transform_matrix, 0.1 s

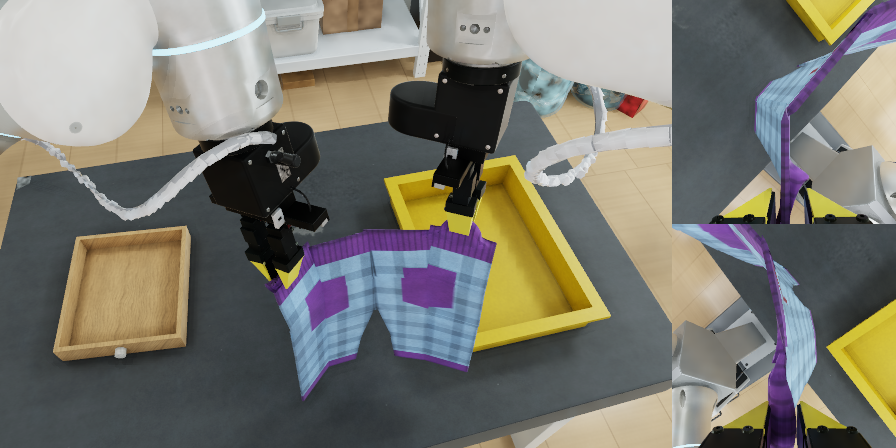R 469 -116 408, -29 8 -95, 76 -59 -28, 11. L 466 84 370, -26 -16 -95, -63 -71 30, 12. Camera 166 82 862, 58 -11 -81, -19 -98 0
right matrix: 0.582 0.761 -0.287 0.469 0.806 -0.587 0.079 -0.116 -0.109 -0.277 -0.955 0.408; gripper: 0.011
left matrix: 0.727 -0.634 -0.263 0.466 -0.682 -0.713 -0.164 0.084 -0.084 0.298 -0.951 0.370; gripper: 0.012

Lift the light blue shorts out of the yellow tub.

right matrix: 0.693 0.647 -0.318 0.468 0.700 -0.709 0.086 -0.117 -0.170 -0.282 -0.944 0.399; gripper: 0.000
left matrix: 0.785 -0.553 -0.279 0.460 -0.601 -0.788 -0.130 0.076 -0.148 0.270 -0.951 0.377; gripper: 0.000
